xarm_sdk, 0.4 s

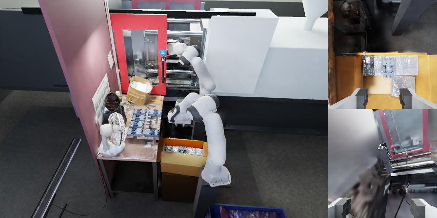R 356 -981 400, 37 -79 -49, -91 -21 -35, 77. L 253 4 147, -2 -1 -100, -100 3 2, 41. Camera 306 1344 1460, 5 -76 -64, -100 -7 0
right.set_servo_cartesian([356.4, -981.0, 400.4, -144.4, -53.0, -106.8])
right.set_gripper_position(840)
left.set_servo_cartesian([252.6, 4.1, 146.6, 178.8, -0.6, -91.9])
left.set_gripper_position(445)

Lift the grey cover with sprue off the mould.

right.set_servo_cartesian([360.9, -1033.8, 398.0, -166.5, -66.7, -74.5])
right.set_gripper_position(850)
left.set_servo_cartesian([252.6, 4.1, 146.6, 178.8, -0.7, -91.9])
left.set_gripper_position(454)
